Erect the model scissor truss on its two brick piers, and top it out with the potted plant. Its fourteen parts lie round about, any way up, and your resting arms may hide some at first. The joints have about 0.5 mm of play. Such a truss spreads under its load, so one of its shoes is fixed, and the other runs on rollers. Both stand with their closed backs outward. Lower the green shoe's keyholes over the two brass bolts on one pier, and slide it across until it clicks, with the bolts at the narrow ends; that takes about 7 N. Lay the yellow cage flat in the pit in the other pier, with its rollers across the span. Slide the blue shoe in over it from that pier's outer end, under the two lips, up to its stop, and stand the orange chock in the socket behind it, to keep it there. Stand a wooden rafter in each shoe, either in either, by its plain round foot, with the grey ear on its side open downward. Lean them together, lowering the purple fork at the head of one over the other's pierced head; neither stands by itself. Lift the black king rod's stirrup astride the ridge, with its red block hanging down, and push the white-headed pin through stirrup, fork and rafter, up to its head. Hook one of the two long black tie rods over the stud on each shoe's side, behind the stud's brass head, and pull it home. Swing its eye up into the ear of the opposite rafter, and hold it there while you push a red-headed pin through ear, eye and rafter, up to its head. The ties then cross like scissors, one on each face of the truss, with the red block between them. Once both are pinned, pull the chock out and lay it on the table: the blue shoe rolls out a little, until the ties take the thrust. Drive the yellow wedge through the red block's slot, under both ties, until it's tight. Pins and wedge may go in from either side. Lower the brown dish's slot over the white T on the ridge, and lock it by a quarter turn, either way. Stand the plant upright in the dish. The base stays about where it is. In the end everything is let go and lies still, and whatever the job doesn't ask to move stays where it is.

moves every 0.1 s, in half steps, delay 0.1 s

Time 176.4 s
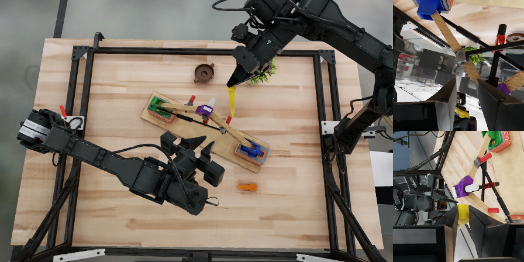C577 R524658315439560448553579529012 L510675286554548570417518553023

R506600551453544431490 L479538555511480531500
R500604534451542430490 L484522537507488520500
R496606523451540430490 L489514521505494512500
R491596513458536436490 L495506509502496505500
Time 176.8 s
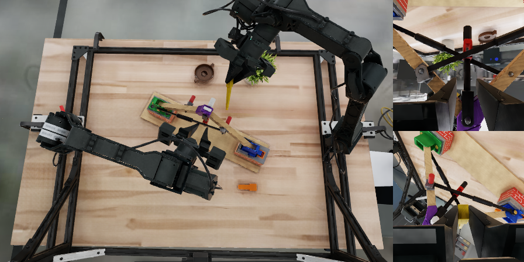C577 R525678322455569443587547486012 L507680294539551577410502545023

R487588507462534440490 L498502504
R483570502471528452490
R481556501479524463490
R487536500487516474490
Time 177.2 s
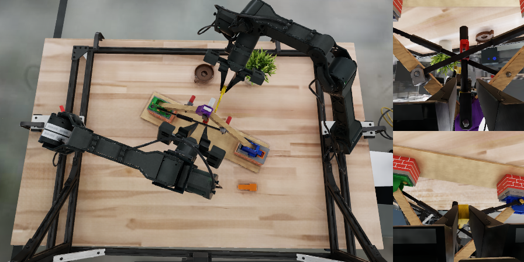C577 R522693323466570437592509461012 L506680294538551577410500544023

R490522501493510485490
R495510502497506494490
hold
hold
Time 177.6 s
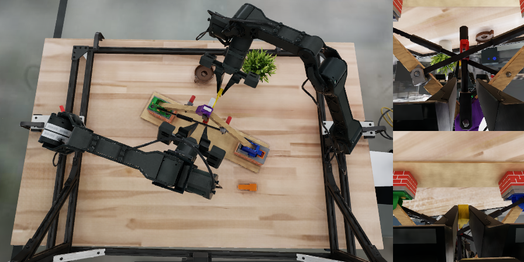C577 R521696323469570436590501457012 L506680294538551577410500544023

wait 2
R495500493502498501490
R491500484
R490500481
R491502484
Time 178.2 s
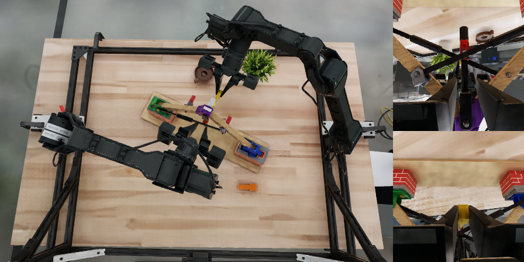C577 R520696320469571436591502458012 L506680294538551577410500544023

R492502486
R494500485
R495500488
R496500491
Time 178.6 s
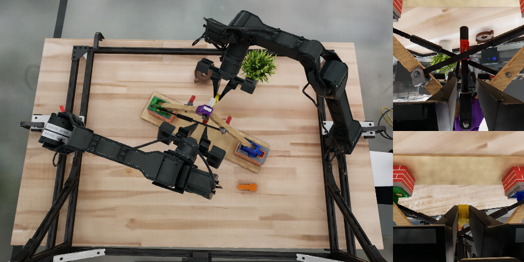C577 R519696318469571436591502458012 L506680294538551577410500544023

R498500492
R496500491
R496500491
R496500491
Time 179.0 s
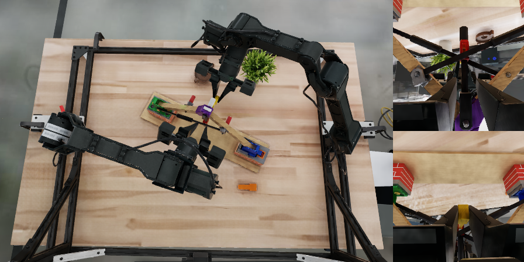C577 R518696316469571436591502458012 L506680294538551577410500544023

R498500492
R499500497
hold
hold
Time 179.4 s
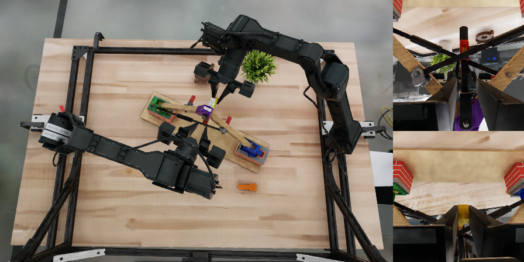C577 R517696315469571437591502458012 L506680294538551577410500544023

hold
hold
R497500496 L504506509
R496502491501500498490 L508512518502498501500
R495500488 L510516524
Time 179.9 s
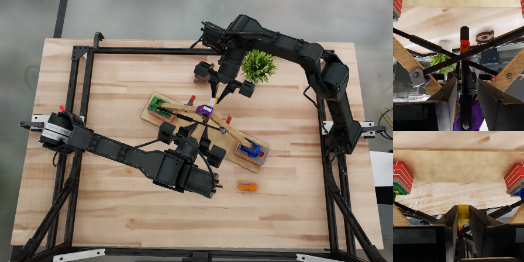C577 R517696315469571436591502458012 L507681296537551578410500543023

R494500490 L511514522
R494500490503500499490 L510514524500498500500
R494500490 L510514524501496503500
R497500494 L506510515
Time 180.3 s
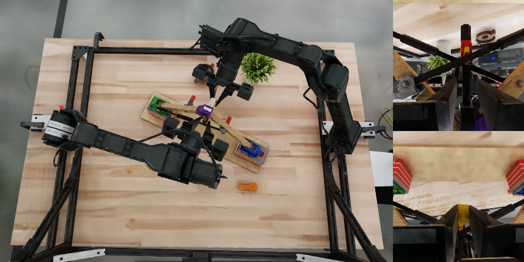C577 R516696313470572438591502458012 L509684301536551579409499542023

R497500489 L503506506
R493498483 L502502505
R492500482 L502502505500500500477
R491500484 L501502503500500500477
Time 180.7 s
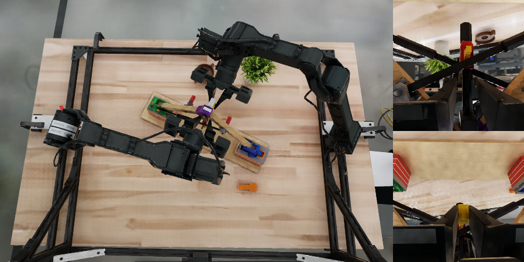C577 R515696310470572438591502458012 L510685302535551579409499541012

R493500485 L500502500500500500488
R494498485 L500500500500500500491
R494498485500498500490 L499500502500500500491
R496498486497498501490 L500498504500498500491
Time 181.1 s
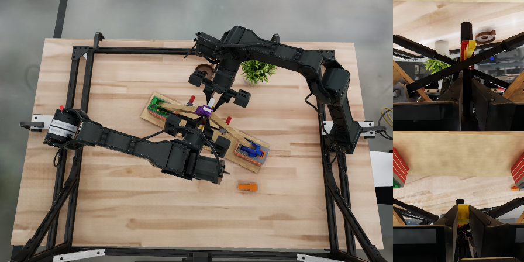C577 R513696307470572438591502458012 L510685302535551579409499541010

R495498484 L499498506
R495498484497498501490 L501496507
R496498486 L499498506
R496498486497496501490 L500498509503498499491
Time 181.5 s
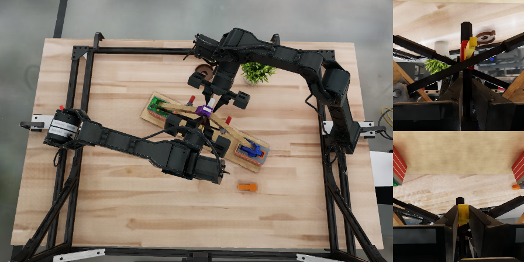C577 R513695306470572438591502458012 L510685302535551578409499541010

R494496481 L500498509
R494496481 L499496511
R495496479496496503490 L499496511503496499491
R496496477496496503490 L500496513
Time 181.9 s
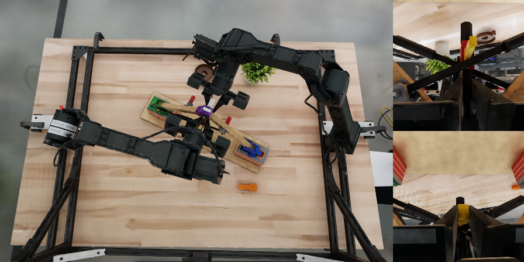C577 R513695306470572438591502458012 L510685302535551578409499541010

R495498479496496503490 L500496513
R496498482496496503490 L500496513
R497498480496496500490 L500496513
R497498485 L499498511
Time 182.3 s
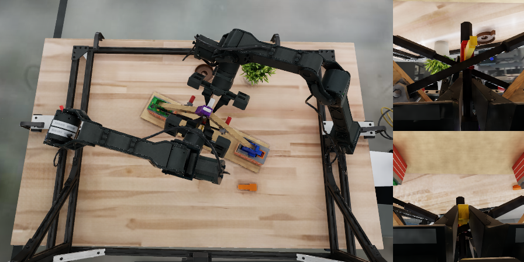C577 R513695306470572438591502458012 L510685302535551579409499541010

R497498489497498501490 L500498509
R498498492 L499498506501498498491
R499502493500498500490 L500498504
R500500496 L500498504500500500491
